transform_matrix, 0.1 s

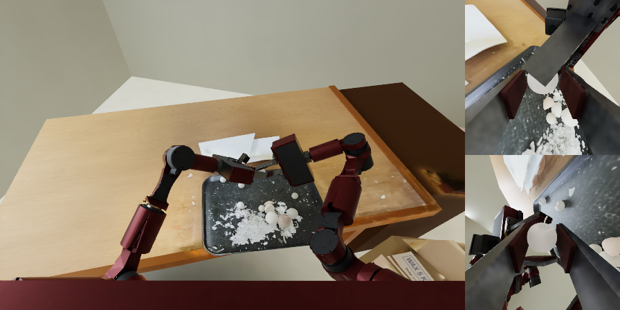R 532 -96 117, 1 85 -52, -36 -48 -80, 31. L 527 -85 116, 16 -86 -48, -74 -43 52, 40. Base. Head 0 50. Camera 96 -1 718, 65 0 -76, 0 -100 0
right matrix: 0.931 -0.364 0.006 0.532 -0.195 -0.484 0.853 -0.096 -0.307 -0.796 -0.521 0.117; gripper: 0.031
left matrix: 0.653 -0.740 0.162 0.527 -0.272 -0.429 -0.862 -0.085 0.707 0.518 -0.481 0.116; gripper: 0.040
base: 0.000 0.000 0.000
head: 0.000 0.869

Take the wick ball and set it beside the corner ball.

right matrix: 0.932 -0.363 0.008 0.532 -0.195 -0.482 0.854 -0.096 -0.307 -0.797 -0.520 0.117; gripper: 0.025
left matrix: 0.652 -0.740 0.165 0.527 -0.272 -0.431 -0.860 -0.085 0.708 0.516 -0.482 0.116; gripper: 0.047
